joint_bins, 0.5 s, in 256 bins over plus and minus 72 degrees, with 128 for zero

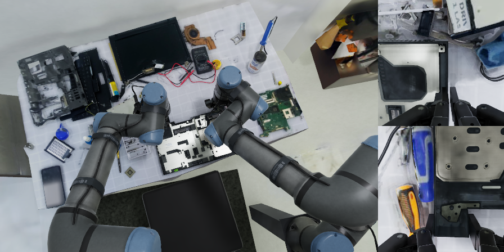R joints -57 -121 -96 -55 91 -154, 597 -159 36, -3 0 -100, -9 100 0, 42. L joints -105 -122 -92 -56 90 -111, 589 86 39, -2 0 -100, 100 10 -2, 4. Camera 322 30 1111, 19 -4 -98, -19 -98 0

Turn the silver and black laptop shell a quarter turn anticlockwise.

128 128 128 128 128 128 5 128 130 128 127 128 128 1
